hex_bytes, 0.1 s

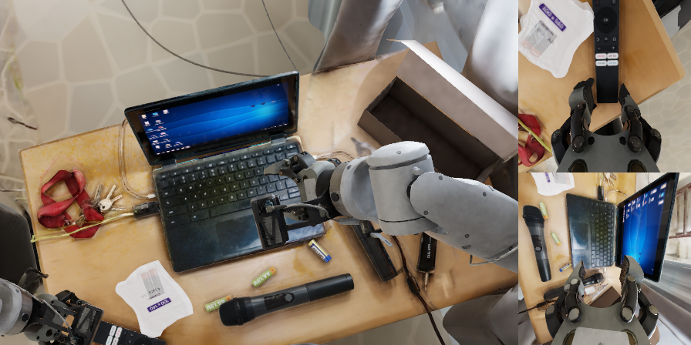R 33 876 195, -59 79 16, -25 -37 89, 66. L -315 1084 -15, 51 85 -16, -30 0 -95, 41. Camera 1104, 0 97 25, 100 0 0

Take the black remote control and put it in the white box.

80080080080080080075082B8567C0800800800FFF
